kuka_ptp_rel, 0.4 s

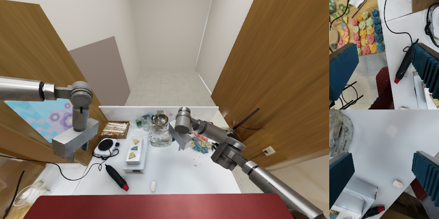R joints 156 -104 26 74 56 -111 -46, 327 -92 278, 0 0 -100, -85 -52 0, 62. L joints -38 61 42 -106 61 -94 45, 225 393 402, -26 42 -87, 92 -16 -35, 57. Torso joints 329. Base. Camera 59 -2 855, 72 -2 -70, -1 -100 1

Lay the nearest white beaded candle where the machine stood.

R: GRIP(62.4)
L: GRIP(55.8)
SET_base({forward -1.1, left -8.6, turn_left -2.19})
